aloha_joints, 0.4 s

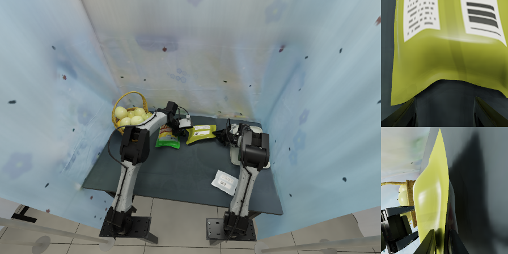R joints -14 130 73 14 -65 50, 499 -196 41, 51 81 -29, -18 -24 -96, 14. L joints -17 139 117 -45 26 65, 511 -6 45, 21 -52 -83, -98 -10 -18, 50. Camera -99 -60 799, 65 2 -76, 2 -100 0
[-0.303, 2.425, 2.042, -0.782, 0.450, 1.126, 0.51, -0.241, 2.277, 1.267, 0.239, -1.130, 0.869, 0.14]

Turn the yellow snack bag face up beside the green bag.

[-0.319, 2.476, 2.024, -0.739, 0.458, 1.124, 0.51, -0.241, 2.277, 1.267, 0.240, -1.130, 0.869, 0.09]
